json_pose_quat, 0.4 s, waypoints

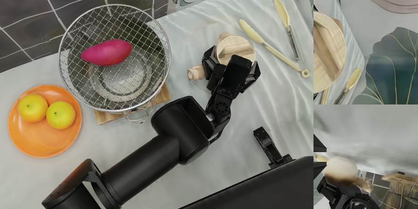R 132 -230 51, 95 8 -29, 27 24 93, 16. L 350 -237 86, 69 -62 -39, -67 -75 1, 102. Camera 165 44 841, 17 -6 -98, -34 -94 0
{"right": {"position": [0.132, -0.230, 0.051], "rotation": [0.449, 0.479, 0.645, 0.392], "gripper": 0.016}, "left": {"position": [0.350, -0.237, 0.086], "rotation": [0.199, 0.780, -0.295, 0.515], "gripper": 0.102}}

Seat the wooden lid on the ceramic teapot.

{"right": {"gripper": 0.017}, "left": {"position": [0.349, -0.237, 0.087], "rotation": [0.200, 0.779, -0.296, 0.515], "gripper": 0.107}}
